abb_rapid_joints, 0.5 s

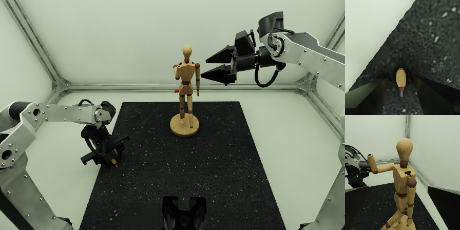R joints 8 107 102 -36 -59 -38, 442 -79 310, 25 90 -34, 96 -27 0, 88. L joints -5 103 57 -46 3 -46, 282 256 13, -4 -5 -100, 64 -77 1, 37. Camera -44 9 591, 70 4 -71, 3 -100 -3
T_ROB_R: MoveAbsJ [7.9,107.3,101.8,-35.7,-59.5,-38.3], vmax, fine, tool0;
T_ROB_R: g_MoveTo 87.6;
T_ROB_L: MoveAbsJ [-5.0,103.0,57.2,-45.9,2.7,-45.6], vmax, fine, tool0;
T_ROB_L: g_MoveTo 37.3;

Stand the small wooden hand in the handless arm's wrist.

T_ROB_R: g_MoveTo 87.4;
T_ROB_L: MoveAbsJ [-5.0,103.1,57.2,-45.9,2.7,-45.7], vmax, fine, tool0;
T_ROB_L: g_MoveTo 13.5;
